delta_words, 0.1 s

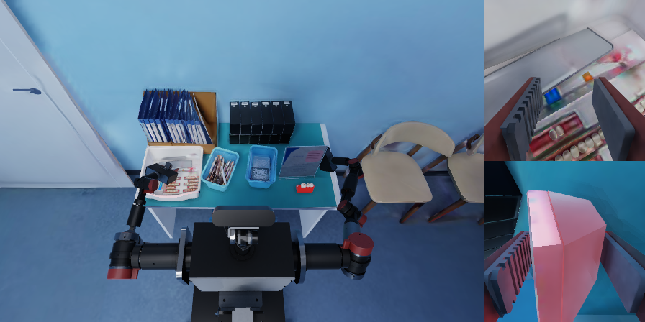R 426 1306 842, -53 67 52, 47 74 -48, 44. L -357 1292 749, 32 68 66, 90 0 -44, 34. Camera 1359, 2 85 53, 100 -2 0

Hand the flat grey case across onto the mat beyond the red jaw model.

R left 5 down 6 away 4 ccw 1 close 6 L left 20 up 16 away 10 tipnear 4 cw 14 tipleft 2 open 36
